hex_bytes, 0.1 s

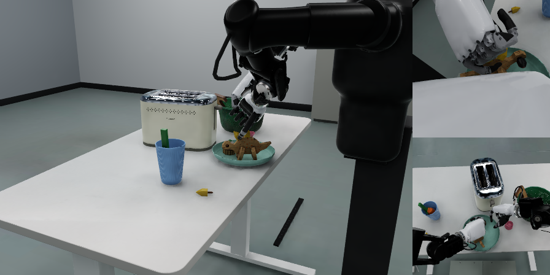R 139 317 1220, 7 62 -78, -93 32 17, 30, tips -45 122 184, -47 172 203, -49 123 148, -68 130 137, -88 137 128. L 105 366 1135, -29 96 -1, 23 8 97, 29, tips 36 111 189, 39 177 200, 43 125 148, 65 130 141, 85 134 133. Camera 403, 0 31 95, 100 0 0

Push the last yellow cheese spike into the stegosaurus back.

8008008008008008009DD80080080080080080080080080080080080080080080080A8007EE7FD8067FD9EC800800800800800800800800800800800800800800800
